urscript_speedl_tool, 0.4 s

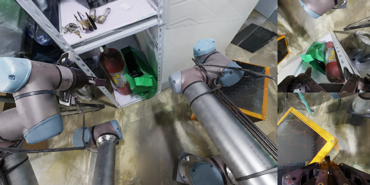R 300 651 280, 34 92 -21, -93 28 -25, 0. L -254 443 281, 15 87 47, -96 1 29, 88. Camera 1048, -12 90 42, 99 14 0

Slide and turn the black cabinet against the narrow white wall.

speedl(in_tool([-0.011, 0.018, -0.035, 0.00, 0.00, 0.00]), a=5) # right
rq_move(255) # right
speedl(in_tool([0.000, 0.000, 0.000, 0.00, 0.00, 0.00]), a=5) # left
rq_move(0) # left
